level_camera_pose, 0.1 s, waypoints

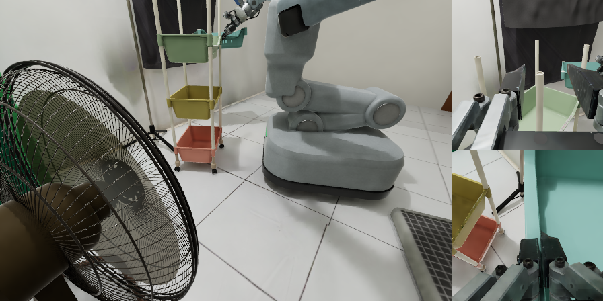R -37 9 1392, -68 72 -14, -30 -9 95, 3. L 3 -290 772, -49 -2 87, 87 -1 49, 40. Camera 657, 0 50 87, 100 0 0
R491502598432572486470491595003 L501427443451498587587499549040

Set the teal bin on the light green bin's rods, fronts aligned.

R486478592432570479459488591000 L501427443451498587587500549040
